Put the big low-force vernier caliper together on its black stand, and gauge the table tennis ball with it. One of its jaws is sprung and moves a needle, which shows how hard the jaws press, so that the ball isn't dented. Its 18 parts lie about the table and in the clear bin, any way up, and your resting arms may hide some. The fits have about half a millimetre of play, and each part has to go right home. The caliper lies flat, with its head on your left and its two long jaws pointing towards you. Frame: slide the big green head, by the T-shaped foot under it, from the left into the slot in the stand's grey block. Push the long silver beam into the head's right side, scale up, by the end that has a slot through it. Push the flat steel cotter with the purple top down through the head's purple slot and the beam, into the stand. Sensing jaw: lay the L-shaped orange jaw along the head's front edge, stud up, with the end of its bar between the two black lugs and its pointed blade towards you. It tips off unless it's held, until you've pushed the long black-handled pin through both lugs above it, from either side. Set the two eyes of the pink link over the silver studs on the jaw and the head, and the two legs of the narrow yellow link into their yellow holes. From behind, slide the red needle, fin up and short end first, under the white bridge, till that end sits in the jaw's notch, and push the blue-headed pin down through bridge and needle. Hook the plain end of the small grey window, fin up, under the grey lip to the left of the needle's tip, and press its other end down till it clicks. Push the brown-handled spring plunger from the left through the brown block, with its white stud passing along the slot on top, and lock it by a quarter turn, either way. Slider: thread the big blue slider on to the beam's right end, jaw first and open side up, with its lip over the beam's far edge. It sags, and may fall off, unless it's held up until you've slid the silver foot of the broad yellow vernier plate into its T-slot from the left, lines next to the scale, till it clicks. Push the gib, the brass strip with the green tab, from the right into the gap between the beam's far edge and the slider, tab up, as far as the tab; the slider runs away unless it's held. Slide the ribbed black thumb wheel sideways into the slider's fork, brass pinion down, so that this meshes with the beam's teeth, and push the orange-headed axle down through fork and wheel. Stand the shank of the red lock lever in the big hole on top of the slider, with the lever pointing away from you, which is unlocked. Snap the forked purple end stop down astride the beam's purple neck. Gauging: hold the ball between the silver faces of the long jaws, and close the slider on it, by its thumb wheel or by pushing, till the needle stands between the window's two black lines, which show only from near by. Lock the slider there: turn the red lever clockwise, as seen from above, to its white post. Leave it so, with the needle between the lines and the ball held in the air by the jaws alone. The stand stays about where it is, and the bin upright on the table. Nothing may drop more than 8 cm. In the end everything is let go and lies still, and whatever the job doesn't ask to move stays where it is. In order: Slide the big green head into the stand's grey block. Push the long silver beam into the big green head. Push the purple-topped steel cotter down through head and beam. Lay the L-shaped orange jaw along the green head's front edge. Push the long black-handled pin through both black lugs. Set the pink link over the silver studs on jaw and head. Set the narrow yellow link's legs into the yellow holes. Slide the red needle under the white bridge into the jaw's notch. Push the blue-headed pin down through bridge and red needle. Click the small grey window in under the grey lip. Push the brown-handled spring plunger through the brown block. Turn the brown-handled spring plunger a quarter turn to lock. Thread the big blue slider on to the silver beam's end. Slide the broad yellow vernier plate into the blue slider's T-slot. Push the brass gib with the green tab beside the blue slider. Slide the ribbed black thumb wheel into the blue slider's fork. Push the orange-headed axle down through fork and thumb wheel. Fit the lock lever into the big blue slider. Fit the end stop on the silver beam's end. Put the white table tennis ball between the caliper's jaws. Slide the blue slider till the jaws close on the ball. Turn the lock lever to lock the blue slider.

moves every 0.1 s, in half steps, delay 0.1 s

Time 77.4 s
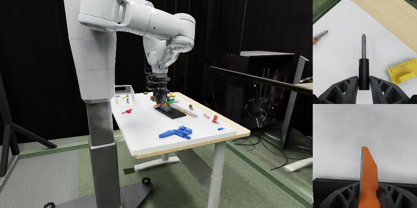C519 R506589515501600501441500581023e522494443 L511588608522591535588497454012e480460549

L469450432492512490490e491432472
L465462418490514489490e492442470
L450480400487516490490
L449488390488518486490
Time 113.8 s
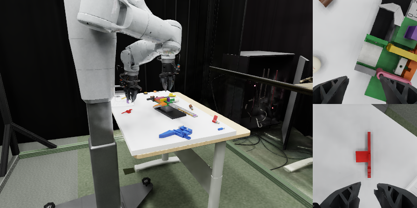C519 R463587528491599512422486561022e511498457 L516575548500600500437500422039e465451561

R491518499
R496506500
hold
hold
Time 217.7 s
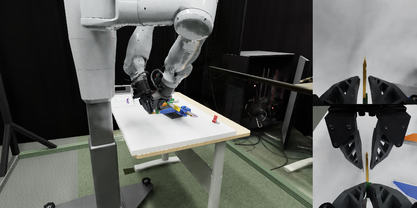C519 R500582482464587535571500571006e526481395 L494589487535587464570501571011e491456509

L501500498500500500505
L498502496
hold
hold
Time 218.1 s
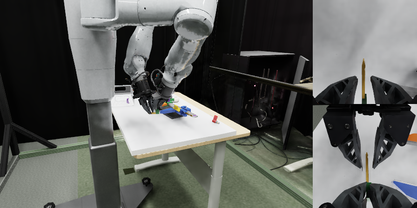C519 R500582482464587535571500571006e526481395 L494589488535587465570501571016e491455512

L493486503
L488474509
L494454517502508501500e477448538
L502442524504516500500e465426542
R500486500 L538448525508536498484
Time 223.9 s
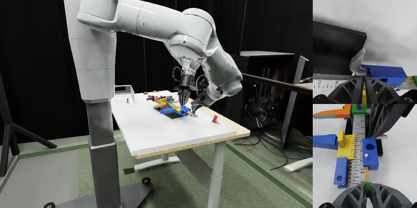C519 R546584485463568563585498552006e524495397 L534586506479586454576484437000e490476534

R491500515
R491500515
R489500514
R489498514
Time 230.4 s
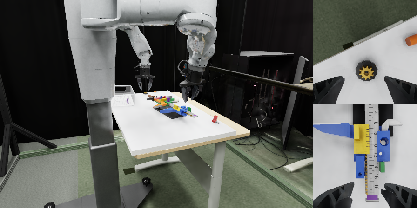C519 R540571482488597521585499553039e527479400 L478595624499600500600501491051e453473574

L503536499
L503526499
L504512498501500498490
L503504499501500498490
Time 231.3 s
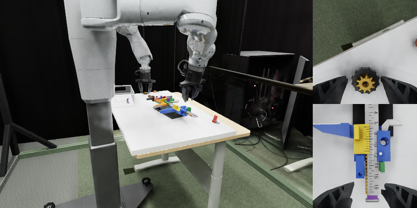C519 R540571482488597521585499553039e527479400 L478602623499600500600501491042e454479574

L502500501500500500460
L503500499501500498468
L501500498500500500468
L501500498500500500468
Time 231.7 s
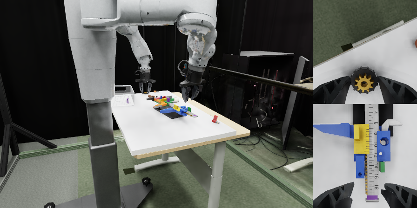C519 R540571482488597521585499553039e527479399 L478602624499600501600501491033e454479574

hold
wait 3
R485500498510498499500 L501484498
R472502497520496498500 L502468497
R441504490540492496508 L505440480496492495490
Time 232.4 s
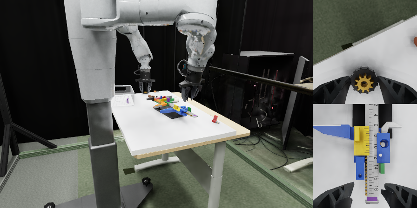C519 R539571483489596525584495553039e526480395 L478600623499600501600501491033e453476574

R418506486556488492508 L504420463491486492490
R394508474564488490505 L509406442487482490490
R384510472570488488500 L513404431484478488490
R380514470567490489500e404534400 L516420416480474486490e462414486
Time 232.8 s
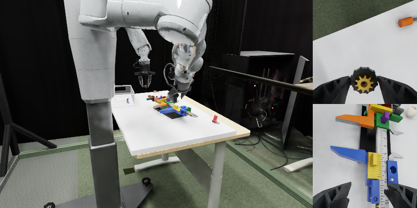C519 R521570481495572570575456550047e512486371 L480581612505600492600495504033e446458574

R384518468563494489500e421532434 L514438410479472488490e467428485
R403518472552498491500 L509462400477472491490
R416522473540498496500 L513478393474470489490
R445516483525498497500 L513492377469466489490
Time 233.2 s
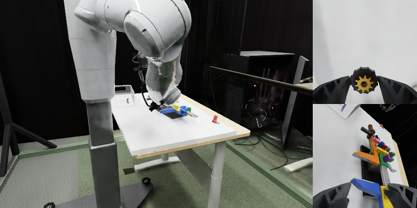C519 R505571478498541591567433531047e500491360 L483573595516597481596489524033e440447573

R461516488514498499500 L516496369465464488490
R481506496507500500500 L516498365461464491490
R490508497 L515498367462464493490e485504505
L516498365461468495490e491510507
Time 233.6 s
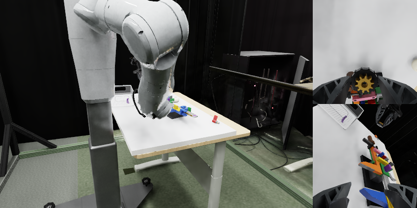C519 R499572476498531595566429525047e499494360 L487572568531588463585492552033e433446574

L511500365460470497490
L514500364457470498490
L513498361454470498490
L514498364453472500490
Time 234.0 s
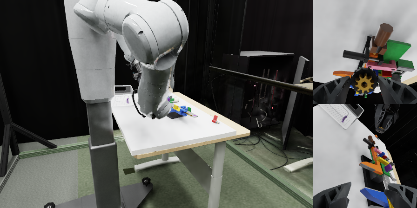C519 R498573476498531595566429525047e499494360 L490572541543574448570508571033e430451576

L514498364454474503490e503566518
L516498365453476504490e519574516
L512500360450480505490
L511508369452482506490
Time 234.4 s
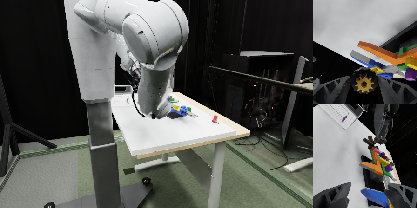C519 R498573476498531595566429525047e499494360 L494571514554555436556534576033e431465580

L511514373454484507490
L506522396462488505490
L504524416469492505490
L502520445479496504490
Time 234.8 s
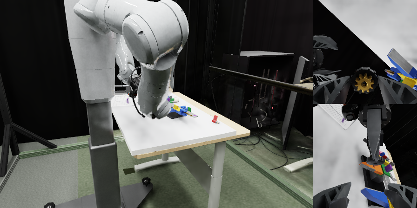C519 R498573476498531595566429525047e499494360 L497574489560535428545560566032e442484578

L502512466487498502490
L503506488
L500502496
hold
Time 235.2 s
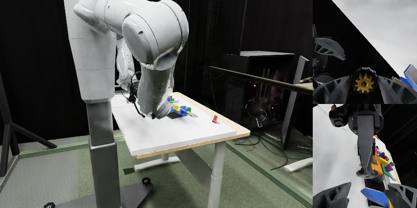C519 R498573476498531595566429525047e499494360 L497576485560531427544564563032e446490576

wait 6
R497504512
R494508525502504501500
R494510536
R495514539501502503500
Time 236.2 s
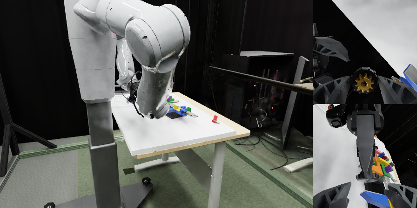C519 R498574479500531595567430523047e501496362 L497576485560531427544564563032e446490576

R499508532
R499506521
R504502509501500498494
R502500504501500498494
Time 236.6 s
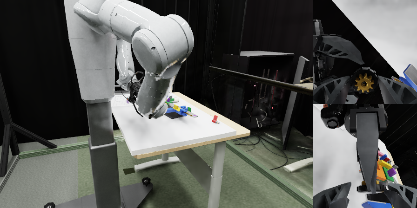C519 R497576485500531595568430523046e503500366 L497576485560531427544564563032e446490576

hold
hold
hold
hold
R503500499500500500460
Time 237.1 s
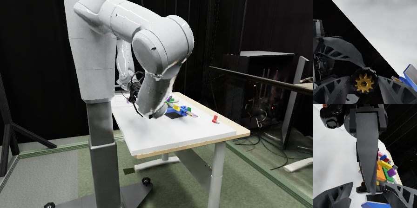C519 R497576485500530595568430522042e504501366 L497576485560531427544564563032e446490576

R503500499500500500460
R500502500500500500467
R500502500500500500467
R501500498500500500467
R501500498
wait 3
L500500500500500500514
L497500501
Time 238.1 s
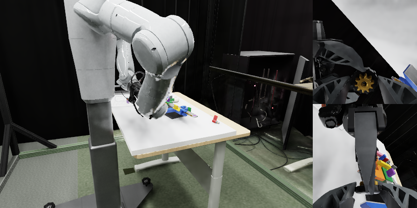C519 R497575485500530595568430522034e504501366 L497576485560531427544564563033e446490576

L497502501500500500512
hold
hold
hold
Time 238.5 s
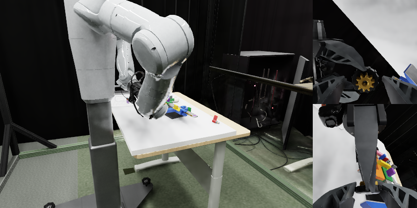C519 R497576485500530595568430522034e504501366 L497576485561531427544564563045e445490576

hold
L491498511
L482492522
L485488528503500507500
L491488530506498513500
L517486526513492529500
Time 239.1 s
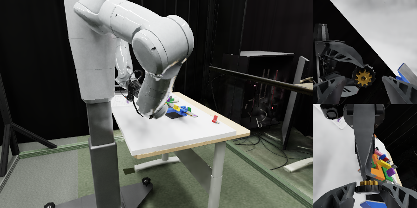C519 R497576485500530595568430522034e504501366 L494575489559534427542564564045e442486578

L533488522520488545500
L553478513527484549500
L564480510531480554500
R500488500 L567476501532478552500
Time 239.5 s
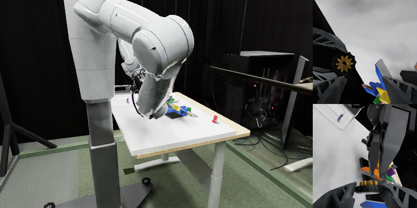C519 R497576485500530595568430522034e503500366 L500575494548566443509562578045e443473578

R500476500 L571478503534476548500
R511476497497498486490 L570478500535476547500
R522484495494494471490 L576480506539474544500
R536496491492488451490 L570482505538474537500
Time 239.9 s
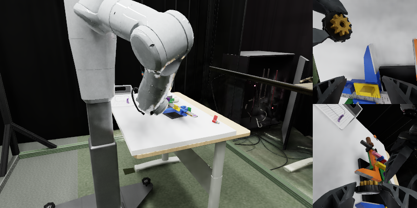C519 R498572485500532595562426525034e503498365 L512574497523593472470535589045e462463567

R547508488489484437490 L567486505537474532500
R553516485487482432490 L552494503531478523500
R551518484487480429490 L543498502525484517500e553498427
R552520483484480430490e496498495 L522508502514490511500e533502452
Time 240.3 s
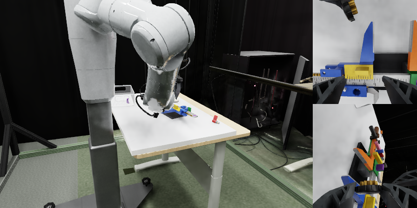C519 R508574482505539592511408538034e503496364 L523572498502600500448501586045e479460550

R552520483483478431490e496500495 L515512502505496503500
R554520484483478431490 L500512504
R554520484482476433490 L499504502
R553518485480474432490
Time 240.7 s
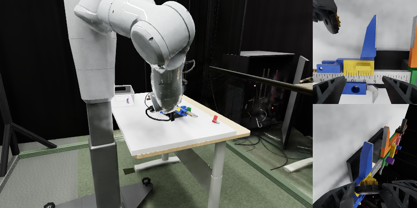C519 R517578479511546588463420547034e504495364 L525574498501600502447498585045e483461545

R553518485480472432490
R550518486478470435490
R553518485478470435490
R547516488479472441490
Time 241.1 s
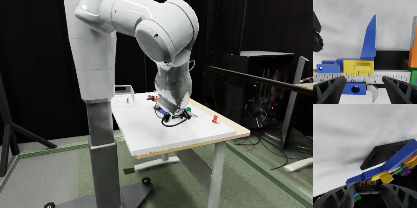C519 R528582476517553583420457543034e506494365 L525574498501600502447498585045e483461545

R542516488480474448490e504504505
R531512495483480462490e502506504
R526510499487486471490
R508506510493490484490
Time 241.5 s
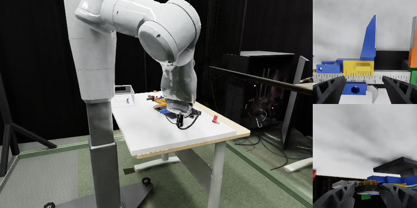C519 R536585474522557579405494531034e507494367 L525574498500600503447498585045e483461545

R502500515499496495490
R498500511
R500500504
hold
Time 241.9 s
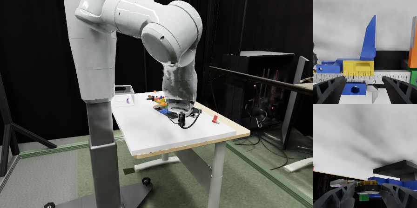C519 R536585476522558579404499528034e508494368 L525574498500600503447498585045e483461545

hold
L500516500
L501530498
L500542500
L500546500501500503500
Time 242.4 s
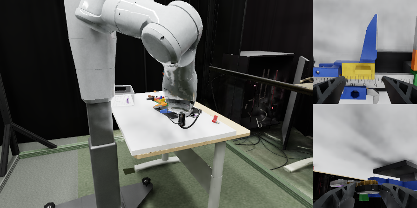C519 R537585476522558579404499528034e509495369 L525579498500600503447498585045e484464544

L500538500
L501524498
L500510500498500499487
L500504500498500499487
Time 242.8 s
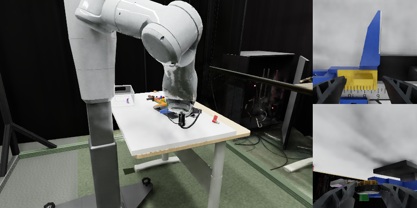C519 R537585476522558579404499528034e509495369 L525584498499600503447497585043e485468543

L502502501500500500460
L500500500500500500466
L500500500501500498477
L502500501501500498478
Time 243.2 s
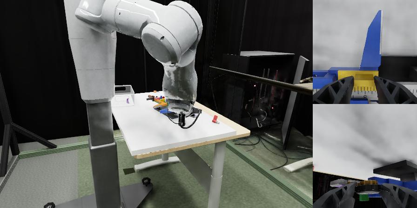C519 R537585476522558579404499528034e509495369 L525584498499600503447497585023e485468543

L502500501500500500477
hold
hold
hold
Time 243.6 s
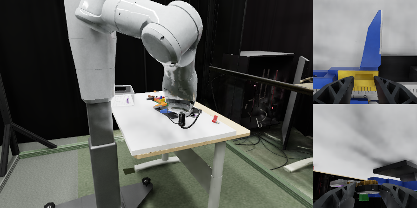C519 R537585476522558579404499528034e509494369 L525584498499600503447497585023e485468543

hold
R500502500499490502490
R501502503498478503490
R506502501497474501490
R507500500499476502490
R505502499498476503490
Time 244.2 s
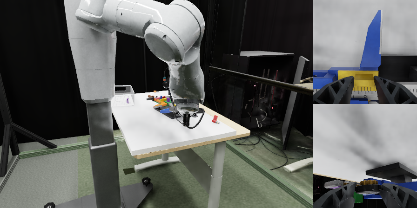C519 R536586476508559580401497512034e510494370 L525584498499600503447497585023e485468543

R504502500498476503490
R504500505499486502490
R503500507
R496500507
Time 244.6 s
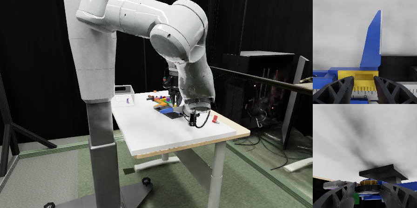C519 R537586477497560580400495500034e513494373 L525584498499600503447497585023e485468543

R498500508
R500496504
R500494500
R500494504
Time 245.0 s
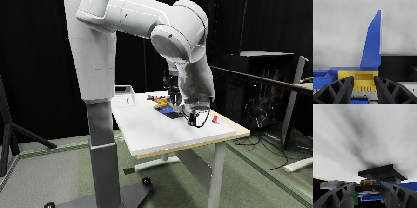C519 R536586478497560580400495499034e513494374 L525584498499600503447497585023e485468543

R498496508
R497496510
R498498508
R499498509
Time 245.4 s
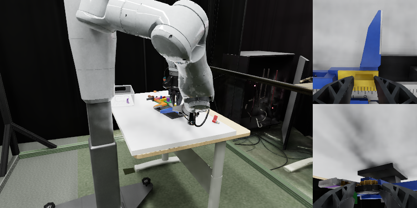C519 R536586479497560580400495499034e513494374 L525584498499600503447497585023e485468543

R499500509
R499500509
R498500508
R497498510
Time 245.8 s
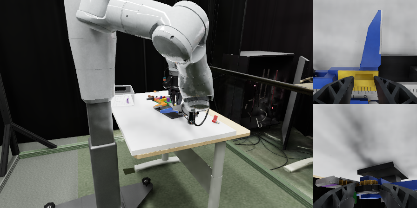C519 R536586480497560580400495499034e514494375 L525584498499600503447497585023e485468543

R495498509
R494498510
R498500511
R501500510
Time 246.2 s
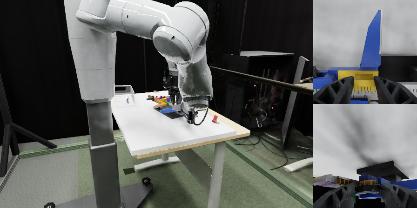C519 R536586482497560580400495499034e514494376 L525584498499600503447497585023e485468543

R502500508
R502500508
R503500507
R502500504
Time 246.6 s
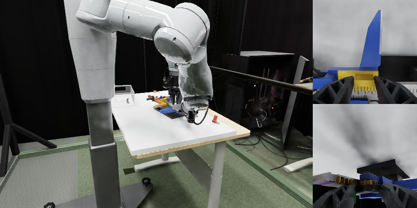C519 R536586483497560580400495499034e515495377 L525584498499600503447497585023e485468543

R501500503
hold
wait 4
R499500502500500500514 L497500501500500500514
R500500500
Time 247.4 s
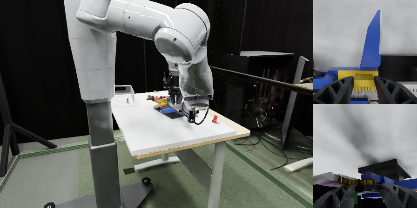C519 R537586484497560580400495500034e515495377 L525584498499600503447497585024e485468543

L497500501498500499512
R499500497500500500495
R499500497500500500494
hold
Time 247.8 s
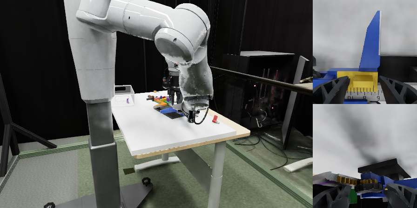C519 R537585484497560580400495499042e515495377 L525584498500600502447498585036e485468543

hold
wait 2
R501492487 L502484501
R501482475 L502468501
R502470469482500499500 L496450519499486497494
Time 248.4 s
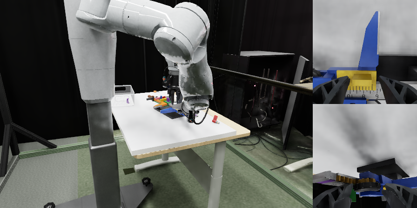C519 R536584482496560580400495499041e515493376 L525583499500600502447498585036e484466545

R498464468464500497500 L489440538501474494494
R499448483449500495500 L481440570501458487500
R498446487438500495500 L474444590501446482500
R497444501448496494500 L465464609498436480500e410464579
